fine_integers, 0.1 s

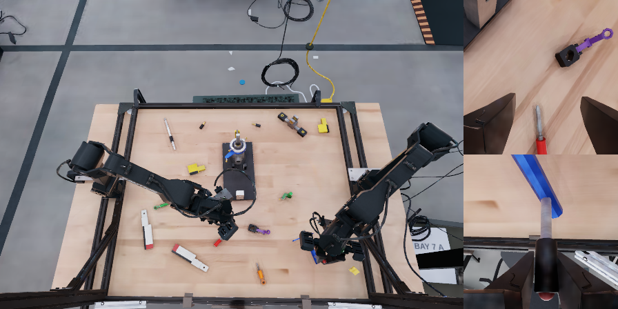R -248 -258 105, -49 19 -85, -17 -98 -12, 16. L -119 31 90, -5 -49 -87, -75 -56 35, 50. Camera -300 -2 1023, 40 2 -92, 1 -100 -2
-24778,-25818,10477,-28686,2000,7840,1596,-11916,3091,9004,24074,-11050,2247,4967

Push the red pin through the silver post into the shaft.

-24766,-25831,10453,-28694,2002,7832,0,-16537,5483,7585,26583,-11023,2552,5032
